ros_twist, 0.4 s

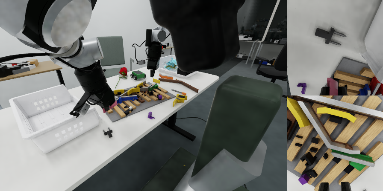R 279 -146 132, 0 12 -99, 48 -87 -10, 17. L 156 289 134, 6 -24 -97, 97 22 0, 9. Camera -295 509 447, 62 -62 -48, -70 -71 0

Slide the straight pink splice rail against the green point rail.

right_twist: {linear: {x: -0.007, y: 0.021, z: 0.019}, angular: {x: 0.03, y: 0.04, z: -0.37}}
right_gripper: {position: 0.016}
left_twist: {linear: {x: 0.014, y: -0.042, z: 0.012}, angular: {x: 0.01, y: 0.00, z: -0.04}}
left_gripper: {position: 0.000}
